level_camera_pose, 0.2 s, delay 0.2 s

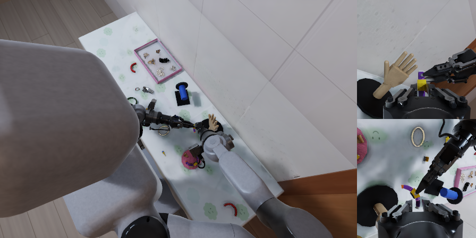R 96 928 345, -14 78 61, -51 -58 63, 19. L 76 943 347, 98 7 -20, -10 -70 -71, 18. Camera 1105, 0 93 38, 100 0 0
R524732336486578561449442563019 L519736337598507480490430429018

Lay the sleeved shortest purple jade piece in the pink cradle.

R524733337486578561449442563019 L519736337598507480490430429000
